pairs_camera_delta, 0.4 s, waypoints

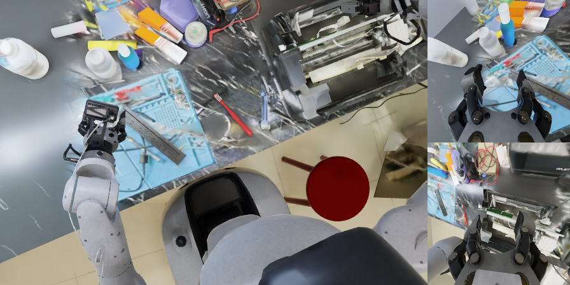R 334 -341 812, -57 -31 77, 75 -57 33, 75. L -271 -79 864, -7 -78 62, 93 18 33, 69. Camera 1039, 10 0 -99

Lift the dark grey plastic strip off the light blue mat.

R: position x=-9 y=+58 z=-1 rotation rx=-12.3 ry=-9.1 rz=+4.0 grip=-1 | L: position x=+16 y=-17 z=+22 rotation rx=-9.6 ry=-13.7 rz=+20.7 grip=-1
